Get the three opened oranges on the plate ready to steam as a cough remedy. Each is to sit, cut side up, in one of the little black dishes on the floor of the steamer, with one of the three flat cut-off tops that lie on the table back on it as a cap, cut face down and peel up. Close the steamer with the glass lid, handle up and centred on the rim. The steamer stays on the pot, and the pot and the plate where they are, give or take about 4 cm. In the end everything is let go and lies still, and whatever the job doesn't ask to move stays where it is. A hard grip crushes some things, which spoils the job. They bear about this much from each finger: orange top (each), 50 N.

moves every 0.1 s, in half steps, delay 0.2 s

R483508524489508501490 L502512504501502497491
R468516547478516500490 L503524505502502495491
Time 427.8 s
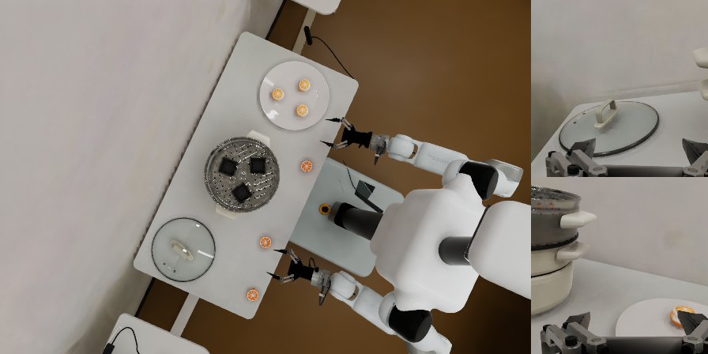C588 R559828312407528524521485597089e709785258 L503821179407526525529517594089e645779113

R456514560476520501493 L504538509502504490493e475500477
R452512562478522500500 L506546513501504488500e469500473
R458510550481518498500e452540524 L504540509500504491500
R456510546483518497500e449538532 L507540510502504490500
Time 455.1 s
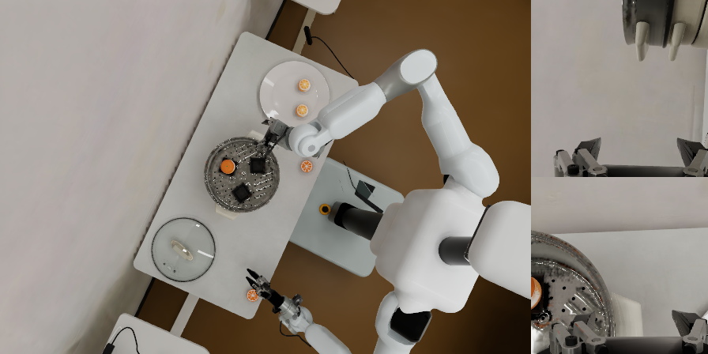C588 R496800305452585521544503590080e606720335 L482823166427490567503598518080e592766085

R545514545503508501500 L509514478513492482500
R552518555502510499500 L512518474513490480500
R554520556502510499500 L514518475513490480500
R554520556502510499500e555524520 L514516475516490479500
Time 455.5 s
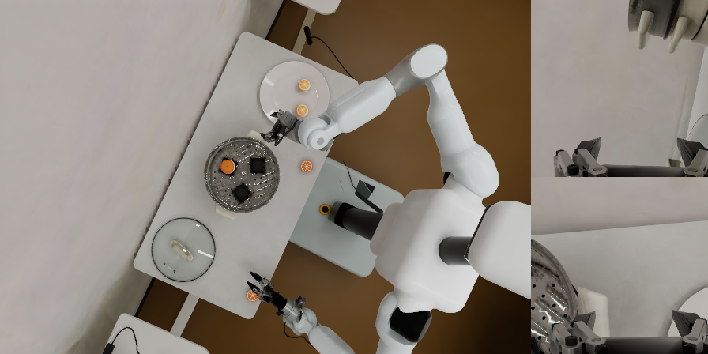C588 R503802313453585524549503587080e614722339 L484825161422494563513596526080e595764084

R552520550502510499500e550526515 L513516478515492481500
R550522551502512499500 L513516478513492482500
R553522552502512499500 L513518473517488480500
R547522546502510499500 L514514479514490484500
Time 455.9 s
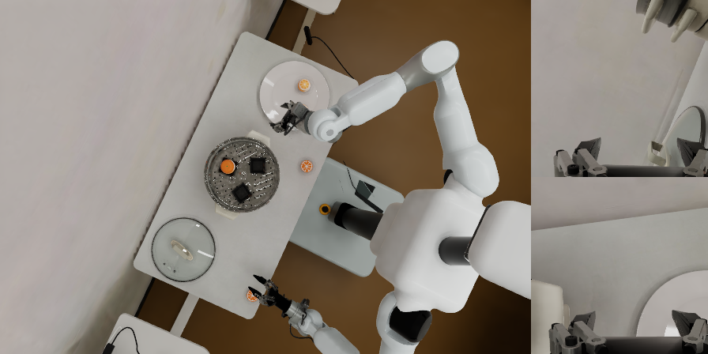C588 R512805323454584528555502583080e624725342 L486829156418499557524590537080e598761083

R547524546502510499500 L514516479513490482500
R550528547502510499500 L513516476519488479500
R544524539502508499500 L513514482514492484500
R544528539502508499500e542522504 L514514479514490484500
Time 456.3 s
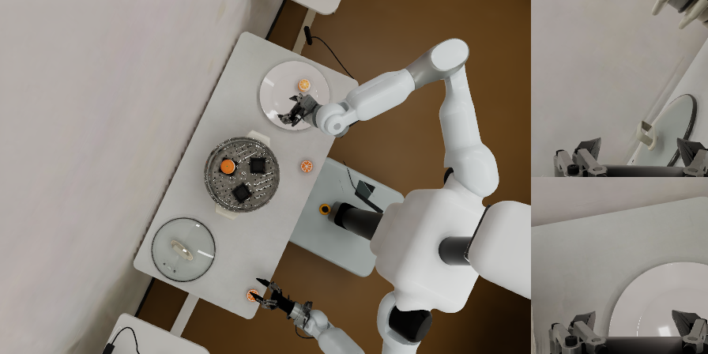C588 R521810332456584533561500579080e632727344 L488832151413504550533580550080e601759082

R546532544500510500500e547524504 L513516473519486479500
R542528535500510500500 L512514483514490484500
R539530534500510500500 L512514483514490484500
R543536537500510500500 L513516476519488479500
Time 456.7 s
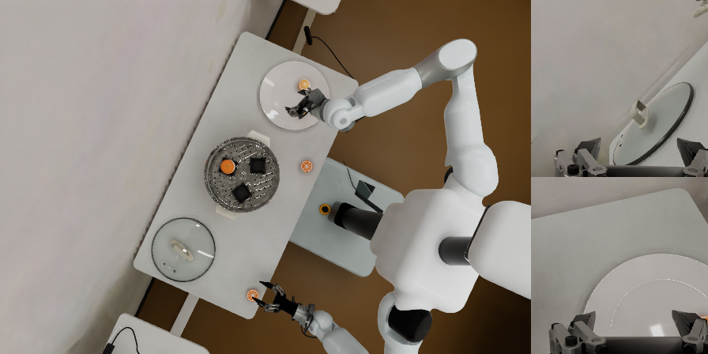C588 R528815340458583536566500575080e639729344 L491835146411510544538570561080e604757081

R538532532502508499500 L514514484513492485500
R538536530502510499500 L512514483514490484500
R540544531500512500500 L511518477521486479500
R535536525499508498500 L510512484513492487500
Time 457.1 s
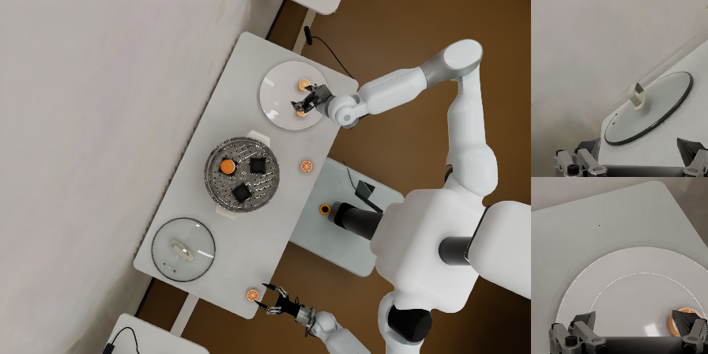C588 R534820346460583539570500571080e644731344 L493839141409517538540556572080e605754080

R535538525502508499500 L510512484513492485500
R535548530501510502500 L510520475520486477500
R532542520499508498500 L506512486513492487500e513494498
R534540523501510497500 L507512487513492487500e513498500
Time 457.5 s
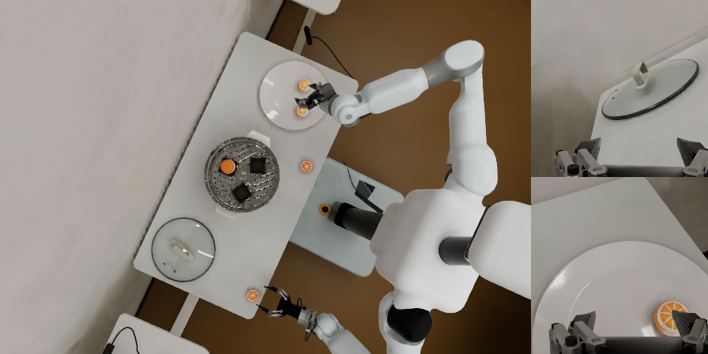C588 R541829351462582542575501566080e648733344 L495843136409526532541539583080e606751079

R533544526500510500500e514522497 L508522476519484479500
R529538517499506498500e514520497 L505514484511490486500
R527532518500508500500 L504514489513492487500
R521532521501508502500 L504520485518488482500
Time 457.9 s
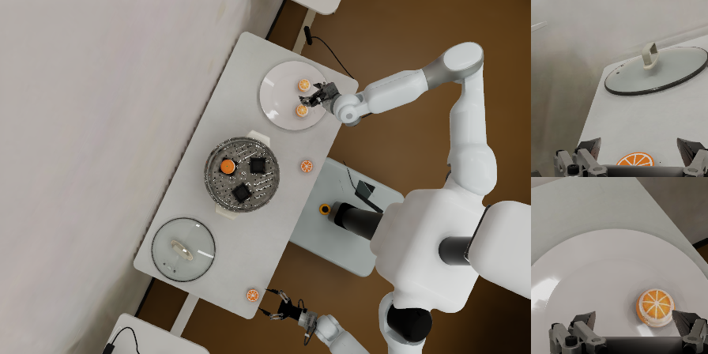C588 R545836354464583543578501562080e649735344 L496846133410532528538528588080e608750079

R524530517 L502516486513490487500
R519526515501504497500 L498514492512492488500
R512524514 L496516491511490486500
R508522512500504500500 L495514494510492488500
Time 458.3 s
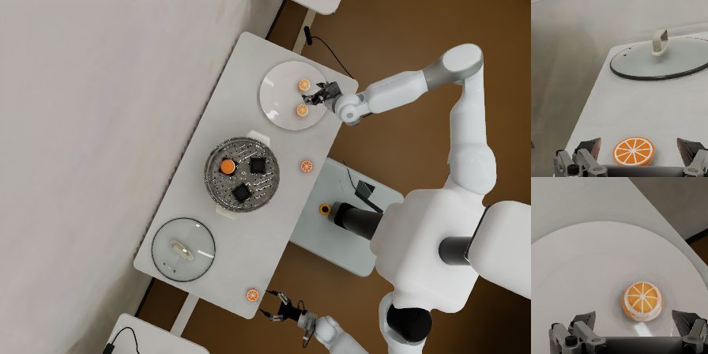C588 R548841358465582545581501559080e650737344 L496850130412539526533513594080e607749079

R505516506 L497510499507496492500
R503514505 L495508498504496496500
R501514506 L492508497504494496500e504512504
R499516507 L492512497505494493500
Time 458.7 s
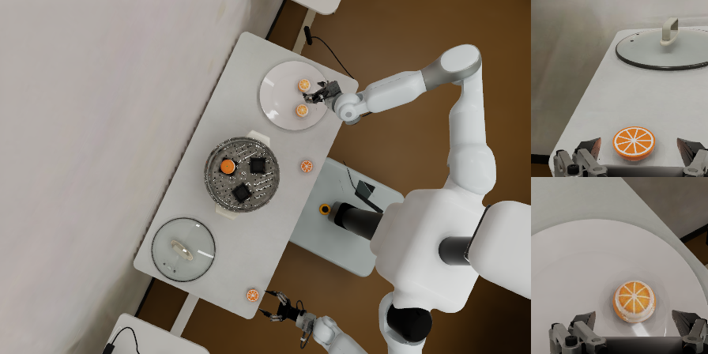C588 R549844359466582546582502558080e650738344 L495852130413543524529505596080e607749079

R499516507 L492512497505494493500
R498514505 L492508497504496496500
R499508503 L496506497
R500502500 L498506496
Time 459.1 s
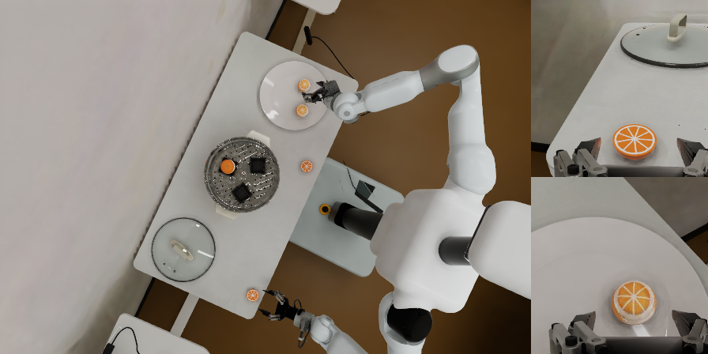C588 R548847361466582546582502558080e649738344 L494853130414546523526500597080e607751079

L500504496
L501504497
L501504497
L501504497
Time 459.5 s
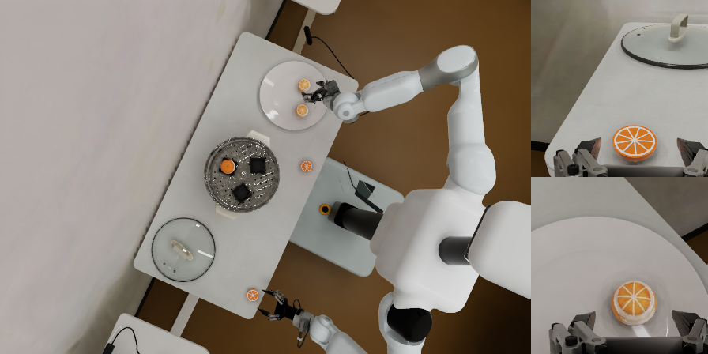C588 R548847361466582546582502558080e648738344 L494854130414546523525500597080e607751079

L501504497
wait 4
R496520511 L487512502
R492534520 L475524504
R491536522 L473524504
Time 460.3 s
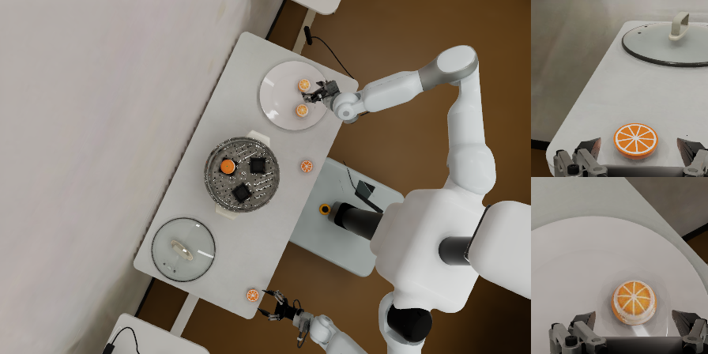C588 R548848361466582546582502558080e648739343 L493855130414546523525500597080e606753080

R493524513 L483516502
R493518508 L486512503
R491518509 L486512503
R492518511 L486510503
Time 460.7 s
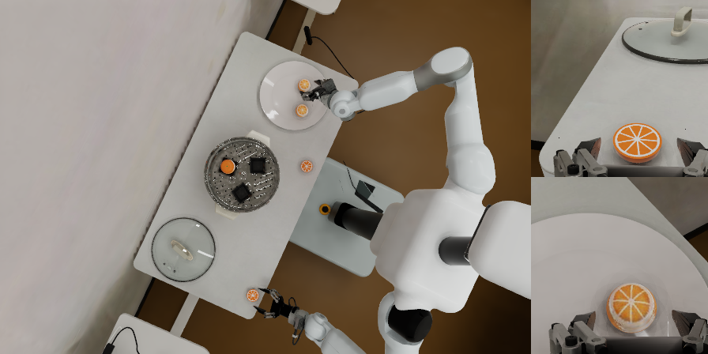C588 R547853365466582546582501558080e645741343 L489859130414546522525500597080e603757081

R495516507 L490510503
R494514505 L490510503
R495514507 L490510503
R495514507 L490508503
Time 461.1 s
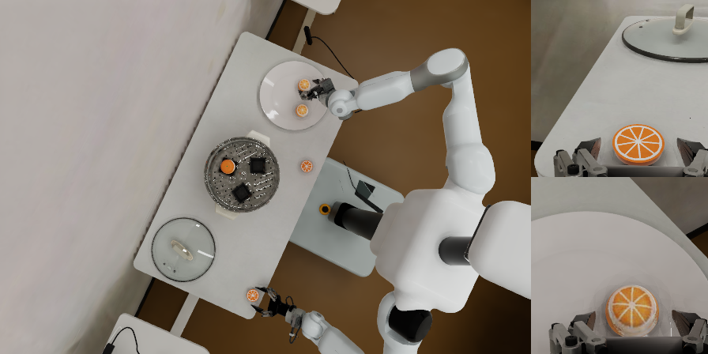C588 R546856366466582546582501558080e643742343 L486861131414546522525500597080e602760082

R496512504 L492508502
R496506502 L496504502
hold
hold
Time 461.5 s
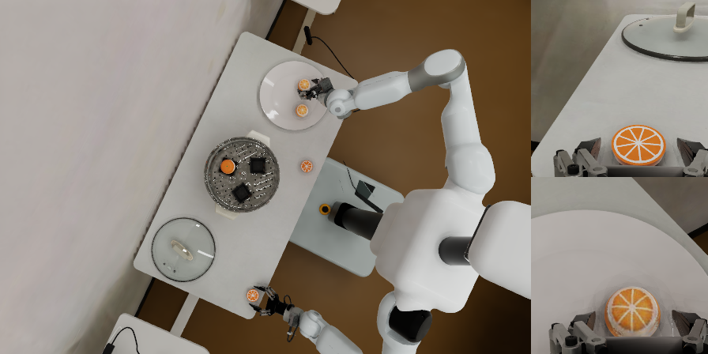C588 R545858367466582546582501558080e642743343 L485862131414546522525500597080e601761083

hold
R498502501500500500460 L502500499500500500464
R500502500500500500460 L502500499500500500464
R499502498500500500469 L500500500500500500474
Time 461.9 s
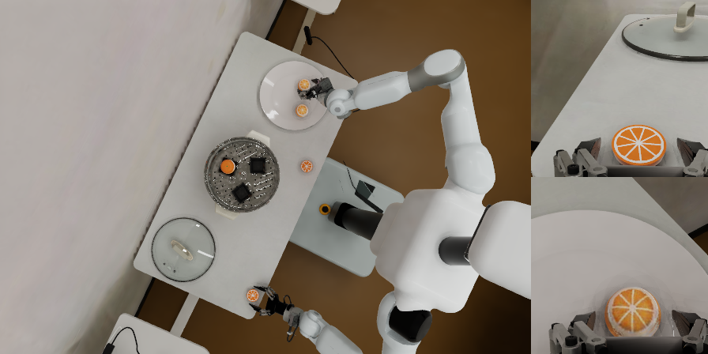C588 R545858368466582546582501558070e642743343 L485862131414546522525500597071e601761083

R500500500500500500487 L500500500500500500491
R500500500500500500491 L500500500500500500491
R500500500500500500491 L500500500500500500491
R500500500500500500491
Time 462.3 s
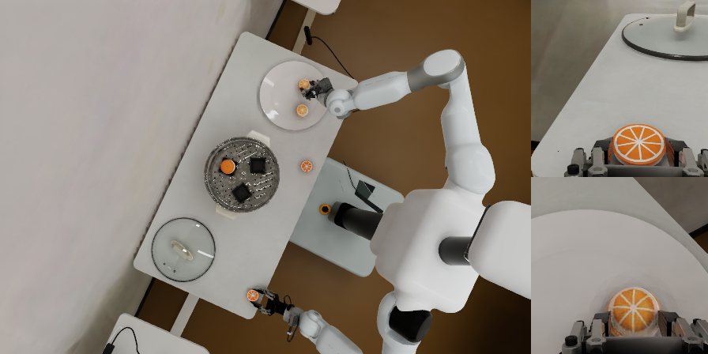C588 R545858367466582546582501558047e642742343 L485862131414546522525500597054e601760082

R500476500 L499474503496504504490
R500452500 L498448505491508509490
R490426494501496502490 L493432521486512516490
R484412486501490502490 L491434531482516522490
R474416475501484502490 L495452534483516520490
R470426470502480504490 L494470528484512517490
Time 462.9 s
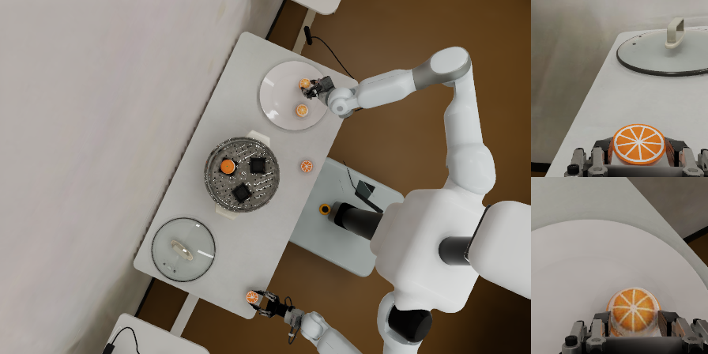C588 R544847365465583544579501561047e645739343 L484851134412539525532514594054e600756081

R470434466501478502490e525492501 L495478530486512516490
R479454477501484502490e520498499 L497484521492508511490
R479454477501486502490 L496484520492508511490
R479450468500480500490 L494480523487512515490
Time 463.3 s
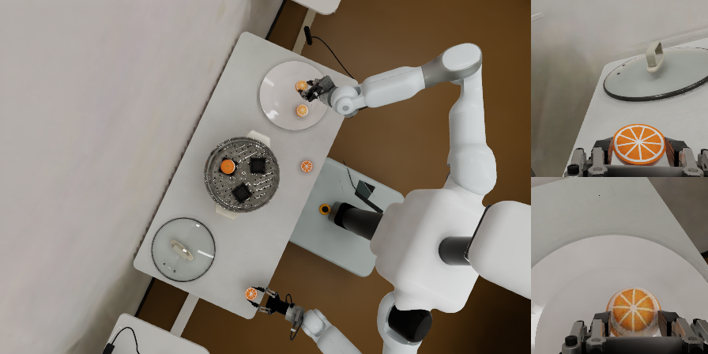C588 R538835359459582539570501571047e650736344 L483846139410533528537527589054e599756080

R467434465500478504490 L493480526487512515490
R476450478502486504490 L494488514490506512490
R477452476501484502490 L495488516490508512490
R473448464501480502490 L495486518487510513490
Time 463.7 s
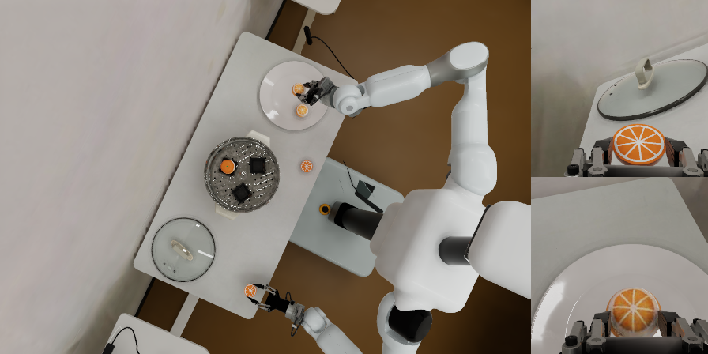C588 R534826352454582533560501580047e652734344 L482842144409526532540538583054e598757081

R465436461502478504490 L494482519485510514490
R475454472501484502490 L494488514489508510490
R474456470501484502490 L494488514490508512490e500510504
R471454459501478502490 L493484517487510515490e500512504
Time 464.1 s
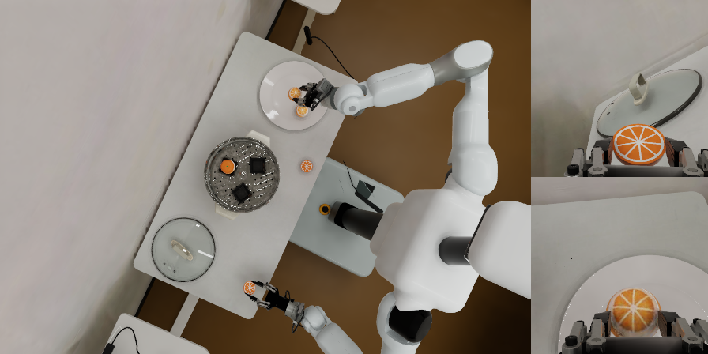C588 R530817345450582527548501588047e652732344 L481839148409521536542549576054e597758081

R462446450500474504490 L494484519487510515490
R471460465502482504490 L495490512489506510490
R472464462501482502490 L495490513489506510490
R468464449501476502490 L495484521487510515490
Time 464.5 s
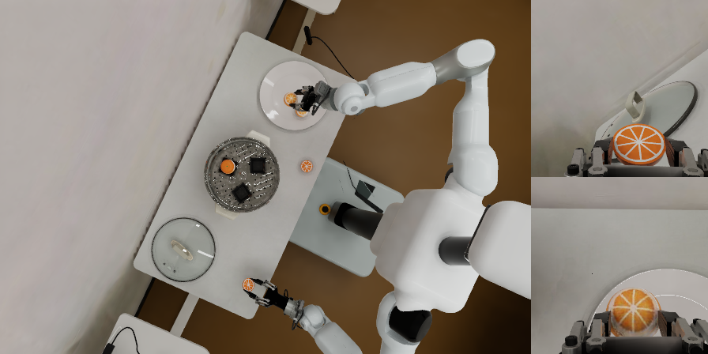C588 R525810337446582519535501594047e650730344 L481836151410516541542559569054e597759082

R460456442502474504490 L493482521486512516490
R473470460501484502490 L494490510489508510490
R471472459499482503490 L493488513488508512490
R467472447499476503490e473474500 L494484519486510516490
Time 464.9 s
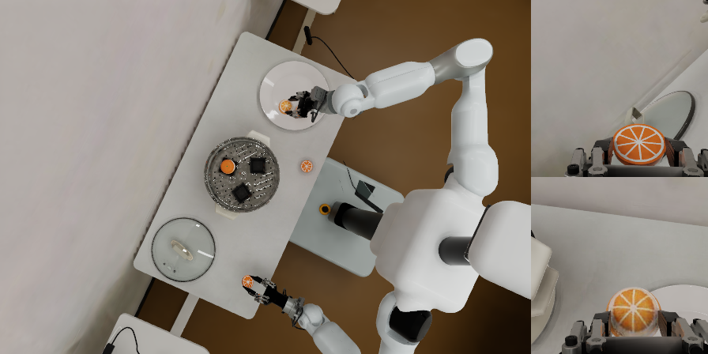C588 R519804328443582511521501598047e647728345 L480833155412511546540569561054e595760082

R460468442502474504490e464468500 L493482521484510517490
R475476468503486501490 L495490512490506512490
R476480465501486502490 L495488512490508512490
R469482451501478502490 L494484519486510516490
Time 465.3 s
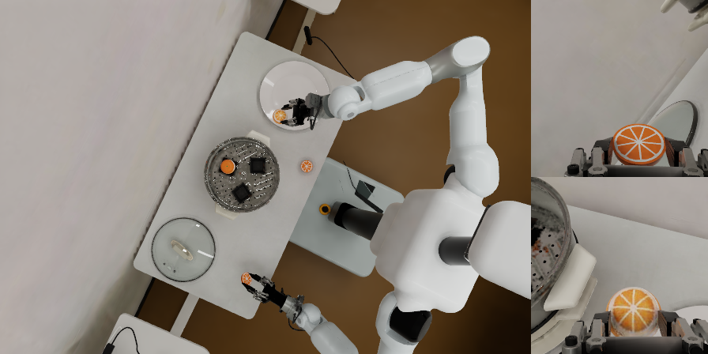C588 R514800318442581502506502600047e642725345 L479830159414506551536578551054e593761083

R467482443501476502490e460460495 L491482522486510516490
R466482445503476501490 L492482524485512519490
R463482443504474503490 L493478526482512522490
R468486449502478504490 L492482520485510519490
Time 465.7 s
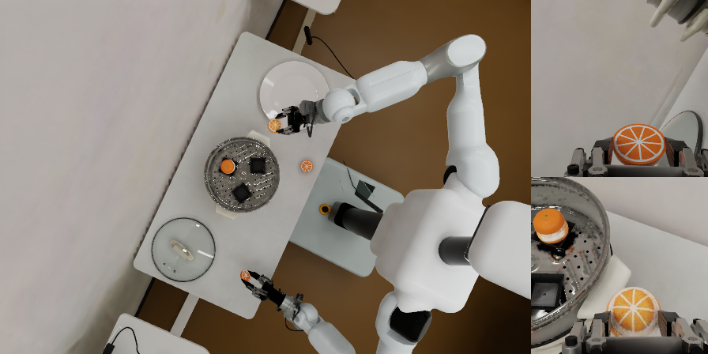C588 R508797307442581492490502599047e636720344 L479826165418502558530587539054e591761083

R469490446501480502490 L492480524485510519490
R466492441500478500490e449462487 L489478528482512522490
R471492452501480502490e455456486 L492480524488510517490
R471490456504480503490 L491482522487510520490
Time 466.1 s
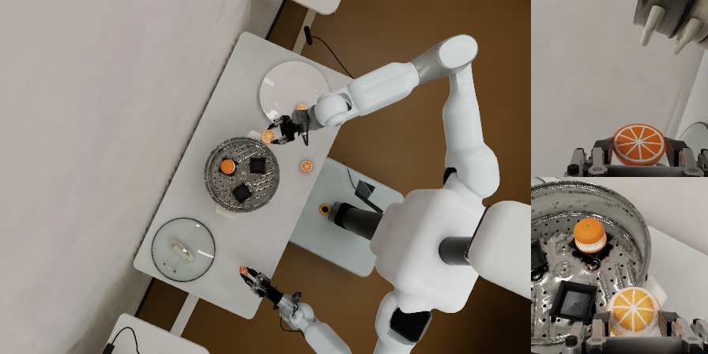C588 R502795295443580482474503596047e628716342 L478822171424497564519595526054e588762084

R468492444503478501490 L493478530481512525490
R473494455501484502490 L490482521487508518490
R473498455501484502490e454464478 L490480525488508521490
R470500444500480500490e444458472 L493478535483512529490
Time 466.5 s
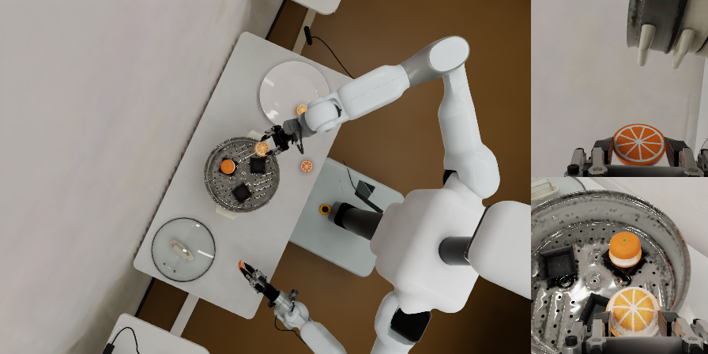C588 R497794286445580475461502592047e619711339 L476818176429493570506599516054e585764085

R478500464504486500490 L491482522491506518490
R474500461503486501490 L491482522489506519490
R472506449503482501490e448472468 L493478535485512528490
R467510438503480501490e437468460 L487470542486512534490
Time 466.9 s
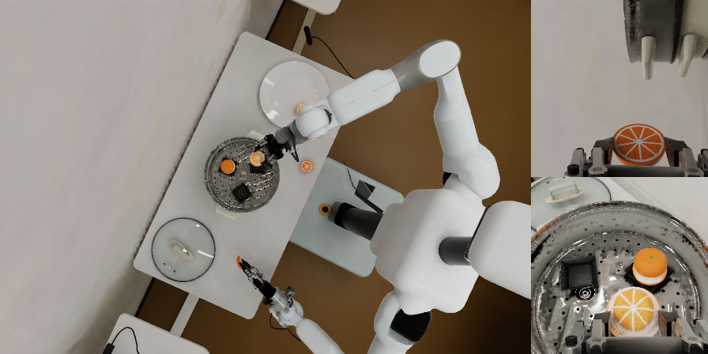C588 R492795277448580469451502587047e610706335 L476815182435490576491599506054e581766087

R470512439502480499490 L486472538484510535490
R470516444502482499490 L489474541486510534490
R472524444502484499490 L486472540487510536490
R475532445502488499490e442490455 L487474542488510535490
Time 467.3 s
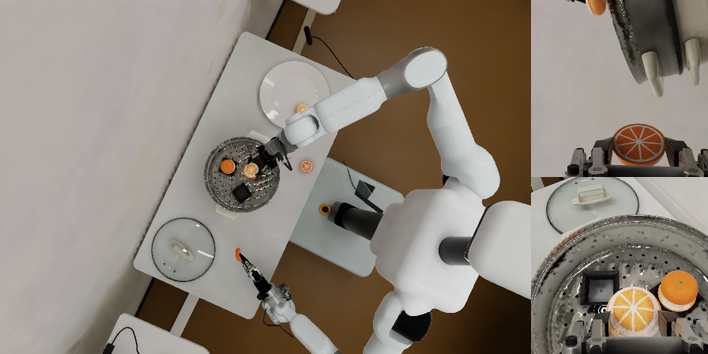C588 R486797265453580463440502580047e599702328 L475809192446484583466594496054e577770090

R477536449504490498490e443490452 L488476539489510537490
R480538454505490497490 L488476539490510538490
R479534453504490498490 L487478538491508536490
R482538455501490497490 L486478538494508537490
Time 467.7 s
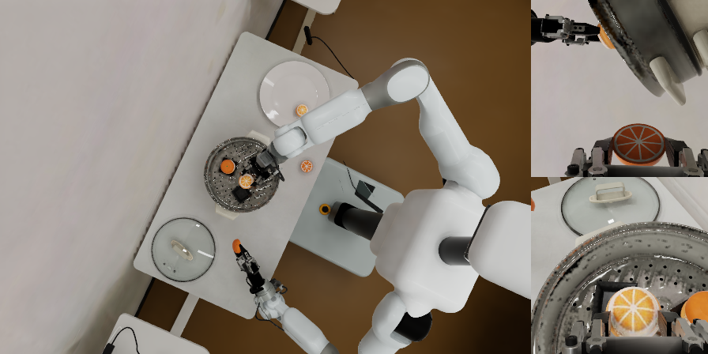C588 R481803256457581461434501575047e589703321 L474804201459478588441581492054e571775096

R483538457502492499490 L488480539494510537490
R486540471502494499490e467514470 L487482536493508535490
R492536479e475512477 L487482531494506532490
R496524493 L492488520496504520490
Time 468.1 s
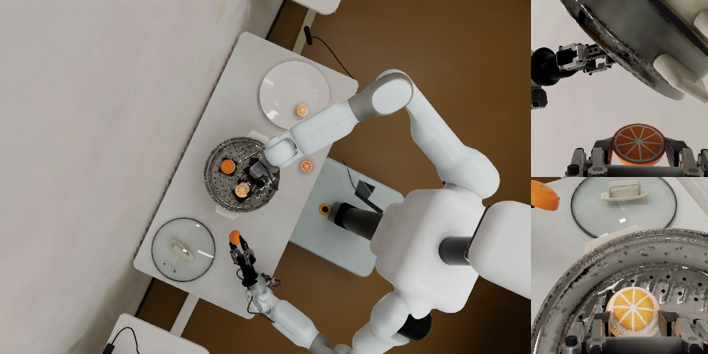C588 R478810248460582459430501571047e582706315 L473800209471474592421562493054e565779102

R500520496 L493492517497504517490
R497520499 L495492518495504518490
R497522499 L493490517496504515490
R497514499 L496494509498502510490
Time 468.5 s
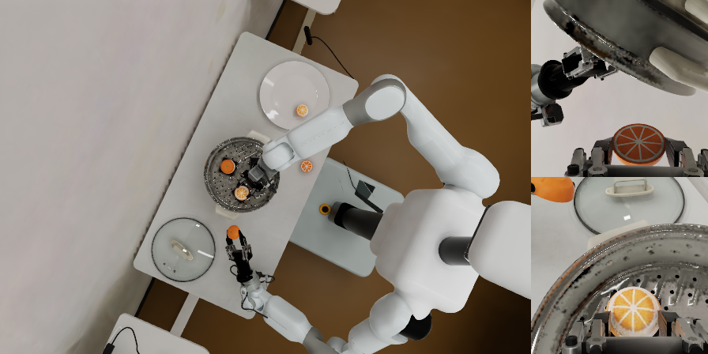C588 R478815247460582459429502571047e580708313 L472798214479473594413549495054e561781107

R498512501 L496496509500502509490
R498512501 L499496512498502510490
R498514501 L496494511498502510490
R498514501 L496494511498502510490
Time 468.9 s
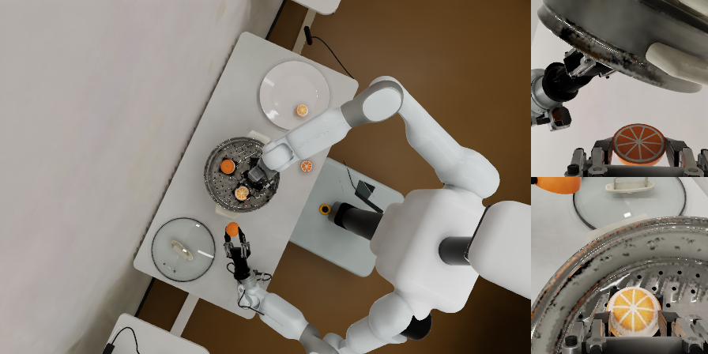C588 R478818247460582459429502571047e579710312 L471796217483472594409542496054e558782110

R498510501 L496496509498502510490
R498506501 L497498504
hold
hold
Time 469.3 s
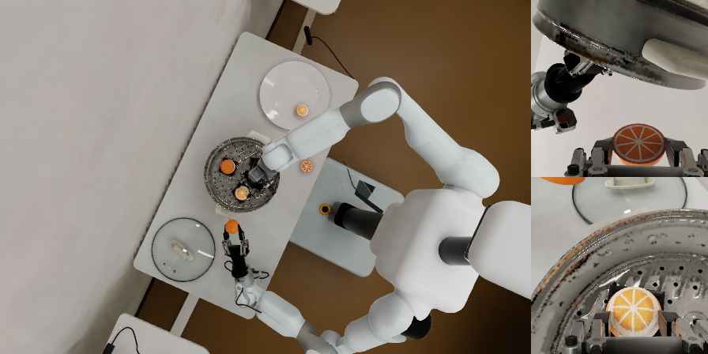C588 R478820246461582459429502571047e578711312 L471795218486472595407536497054e556783111

hold
hold
R498500501500500500523
R500500500500500500523
R500500500500498500517
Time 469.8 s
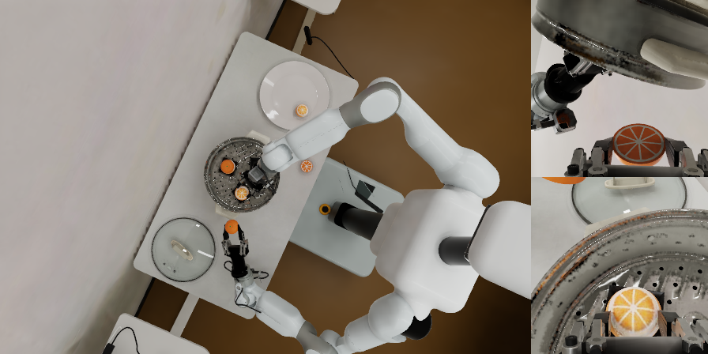C588 R477820247460582459429501571052e578711312 L471796218486472595407536497054e556783112

R502500499500498500505
hold
hold
hold
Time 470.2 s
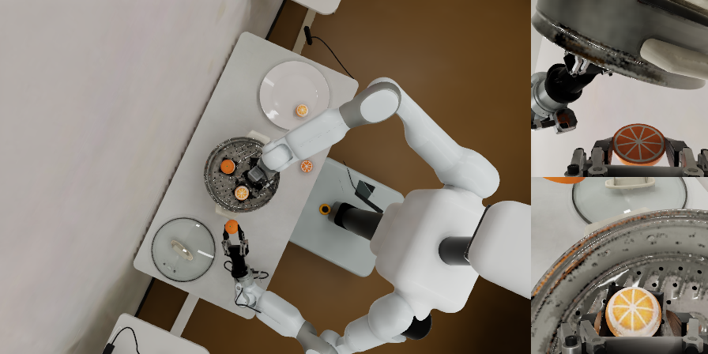C588 R477820247460582459429501570069e579710313 L471796218486472595407536497054e556783112

R507470505 L500496509498502505490
R512442512 L500492518497504513490
R507440514498502501500 L497490517499502512490
R506438504493510504500 L497492521499504516490
R513432496488514504500 L497490530495506522490
R516422492487514504500 L494484537496506524490
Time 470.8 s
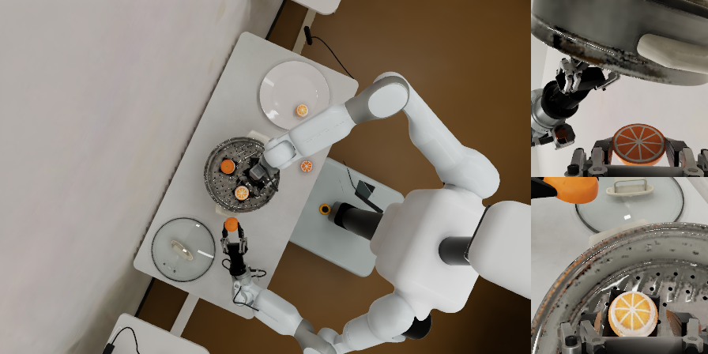C588 R480810248459581458431502572069e583705316 L471794222491473596404527499053e553783115

R512422492485518505500 L495484534498506523490
R513424489482520504500 L496490533497506521490
R514426488482520504500 L497490530497504521490
R507428487482526504500 L498488532497504521490
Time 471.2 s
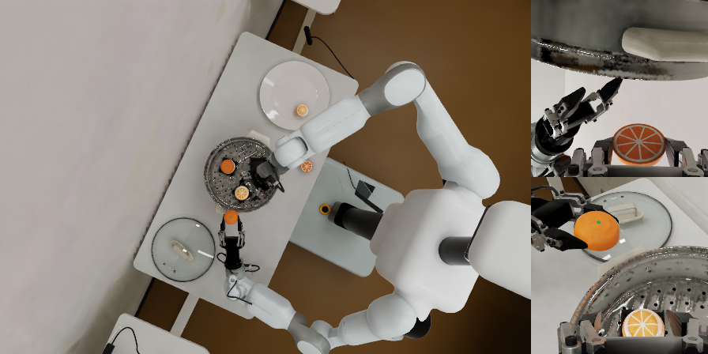C588 R483796245452575455441509580069e591702322 L471792229501475597401510503053e547783121

R501428484480530505500 L501488538497506521490
R492448484484532504500 L500488536498506519490
R483468488487536502500 L501490533499504516490
R475492486488536499500 L502494530498504514490
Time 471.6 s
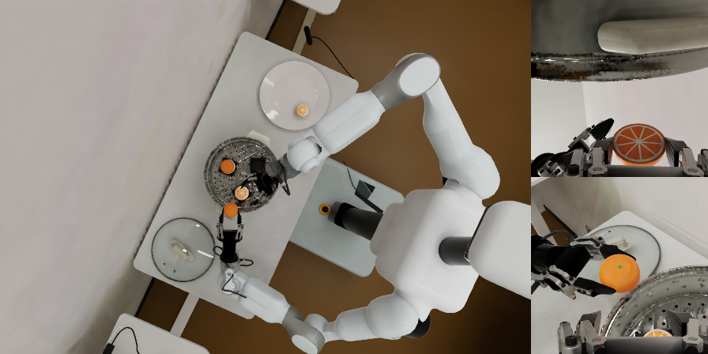C588 R482783243440568459459518590069e595701325 L471790236508477597400494507053e543783127

R470508479489534496500 L502494530498504514490
R468520480494524496500 L499494516500502509490
R470522479497514499500 L500498504
R473520487497510499500
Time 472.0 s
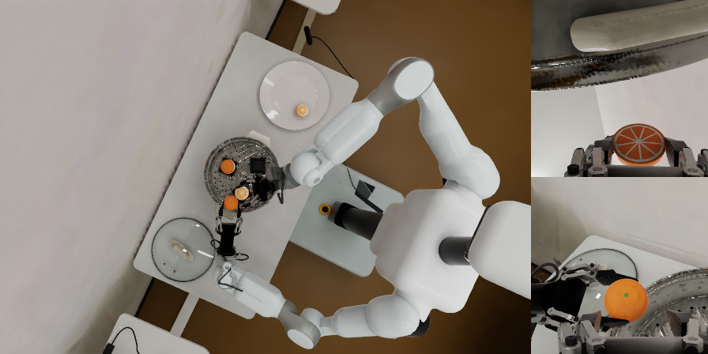C588 R476783241432567470483525595069e591703322 L472788241513479597402485509053e540782131

R484512490
R486510494 Le507510505
R486510494 Le508512507
R487512493
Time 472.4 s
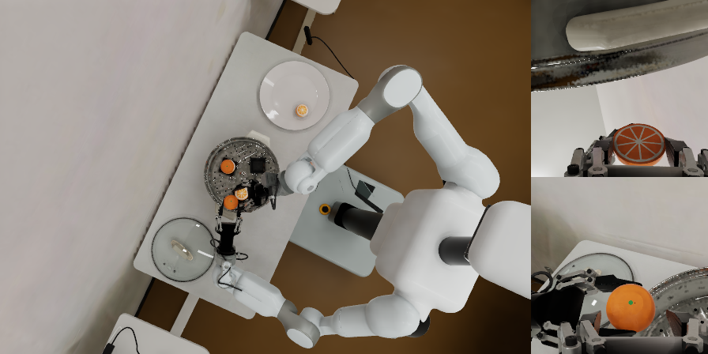C588 R472786240431567473487526596069e586706319 L472789241513479597402485510053e540782132

R487510493
R488510495
R488510495e492520497
R489510496e493522499
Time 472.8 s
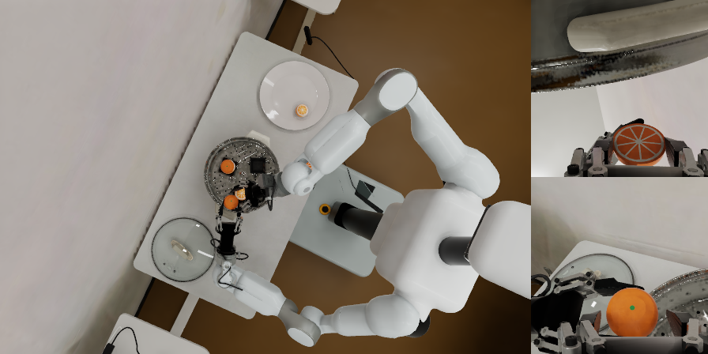C588 R470788238431567473487526596069e584707318 L472789241512479597402485509053e540783132

R494506496
hold
hold
hold
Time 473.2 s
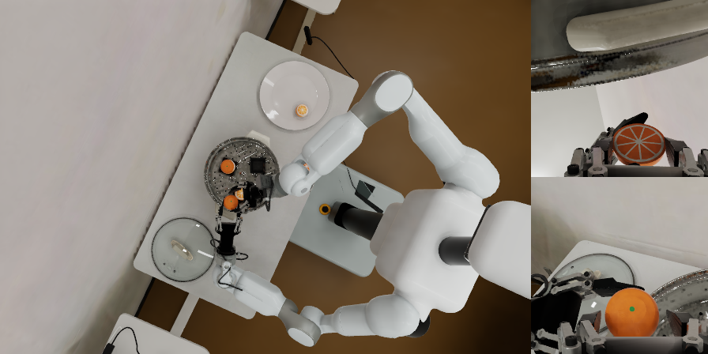C588 R469790238431567472487526596069e583710317 L471789241512479597402485509053e540784132

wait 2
R500500500500500500494
R500500500500500500494
R500500500500500500488
R500500500500500500488
R500500500500500500488
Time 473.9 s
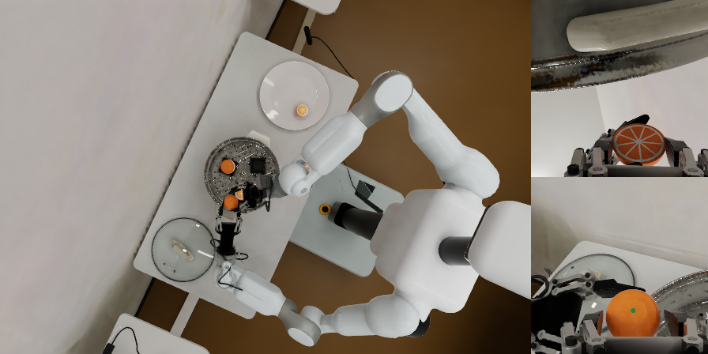C588 R469790238431567472487526596061e583710317 L471789241512479597402485509053e540784132

R500500500500500500488
R499500503500500500488
R499500503500500500494
R499500503500500500494
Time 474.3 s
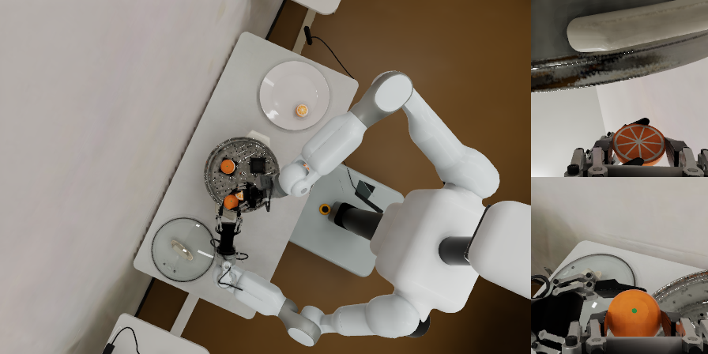C588 R469790238431567472487526596054e583710317 L471789241512479597402485509053e540784132

R499500503500500500494
R499500503500500500504
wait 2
L500500500500500500516
L500500500500500500516
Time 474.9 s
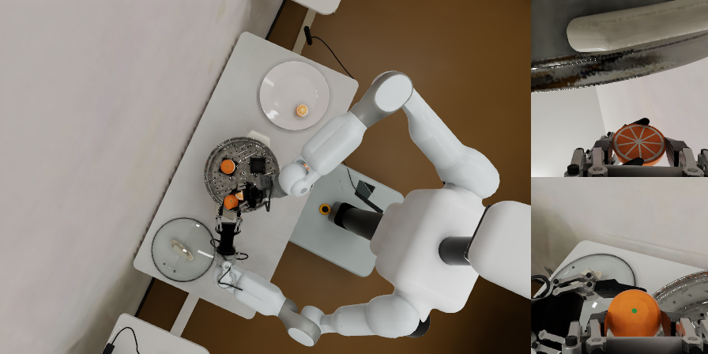C588 R469790238431567472487526596054e583710317 L471789241512479597402485509053e540784132

L500500500500500500512
hold
hold
hold
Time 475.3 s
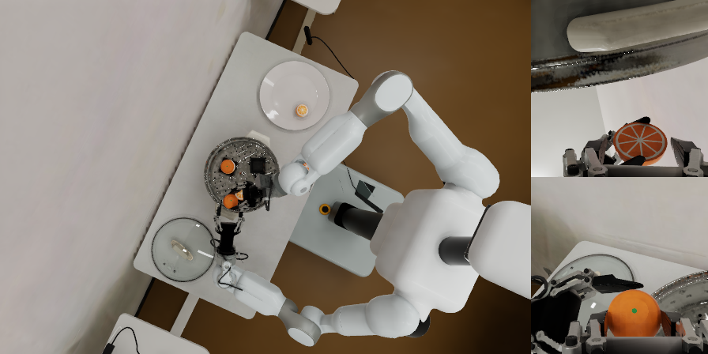C588 R469790238431567472487526596054e583710318 L471789241512479597402485509068e541784132

hold
R504496507 L497504477498500496500
R504492518 L496510455498500492500
R504496527502496499500 L498512447496498488500
R506502530504490500500 L505514455496498484500
R509518527511480499500 L529508472496498475500
